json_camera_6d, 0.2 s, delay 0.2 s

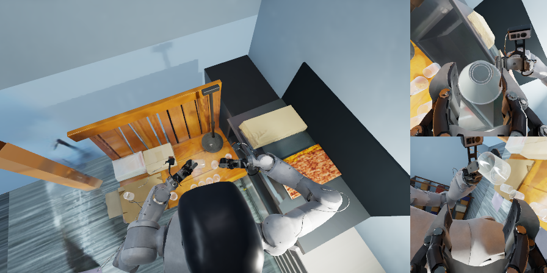R 83 157 1014, -99 6 11, 11 -4 99, 75. L -61 154 1049, 74 -64 22, 32 5 -94, 53. Camera 1359, -1 -42 -91
{"right": {"position": [0.083, 0.157, 1.014], "rotation": [-0.067, -0.997, -0.029, 0.107, -0.036, 0.994], "gripper": 0.075}, "left": {"position": [-0.061, 0.154, 1.049], "rotation": [-0.591, -0.771, -0.239, 0.324, 0.045, -0.945], "gripper": 0.053}}

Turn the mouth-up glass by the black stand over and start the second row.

{"right": {"position": [0.048, 0.155, 0.997], "rotation": [0.113, -0.988, 0.101, 0.020, 0.104, 0.994], "gripper": 0.075}, "left": {"position": [-0.057, 0.163, 1.010], "rotation": [-0.669, -0.723, -0.174, 0.189, 0.060, -0.980], "gripper": 0.013}}
